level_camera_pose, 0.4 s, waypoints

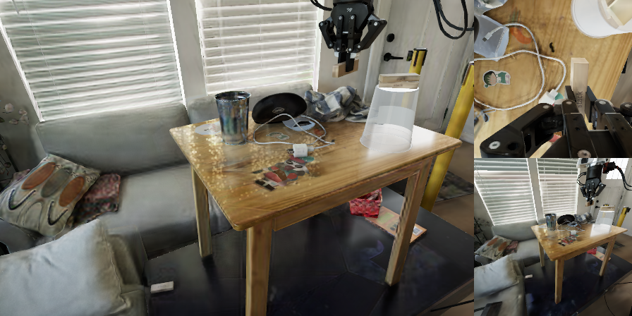R 222 113 595, 2 100 2, 63 1 -78, 14. Camera 310, -3 48 88, 100 7 0
R556528399502600502563501422014

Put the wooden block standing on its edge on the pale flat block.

R575524400501600499564499424000
